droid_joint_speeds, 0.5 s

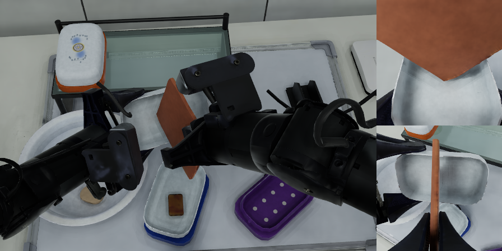R joints 54 86 -69 -16 38 38, 285 -9 248, 53 42 -74, 44 -88 -18, 6. L joints -28 87 -37 29 -24 40, 341 66 191, 69 -61 -40, -58 -12 -81, 77. Camera 2 7 729, 52 -2 -85, -5 -100 -1

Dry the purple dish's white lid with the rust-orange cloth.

[0.02, 0.03, -0.02, 0.02, -0.03, 0.00, 1.00, 0.00, 0.00, -0.01, -0.01, 0.03, 0.00, 0.34]
